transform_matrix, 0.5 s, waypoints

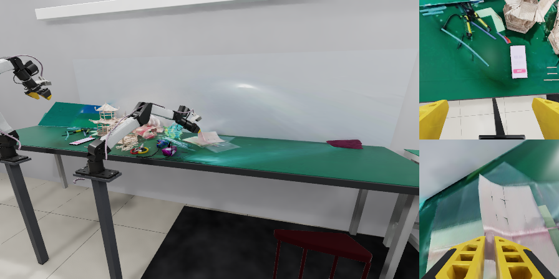R 644 -589 83, 64 -55 -53, -67 -74 -5, 8. L 276 360 323, 51 3 -86, 0 -100 -3, 94. Camera -635 -1057 429, 92 28 -29, 29 -96 0
right matrix: 0.369 -0.674 0.640 0.644 -0.389 -0.737 -0.552 -0.589 0.844 -0.045 -0.534 0.083; gripper: 0.008
left matrix: 0.859 0.003 0.513 0.276 -0.012 -1.000 0.026 0.360 0.513 -0.029 -0.858 0.323; gripper: 0.094

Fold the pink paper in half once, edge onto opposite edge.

right matrix: 0.077 -0.508 0.858 0.620 -0.724 -0.620 -0.302 -0.612 0.685 -0.598 -0.416 0.094; gripper: 0.000
left matrix: 0.858 0.003 0.513 0.276 -0.012 -1.000 0.026 0.360 0.513 -0.029 -0.858 0.323
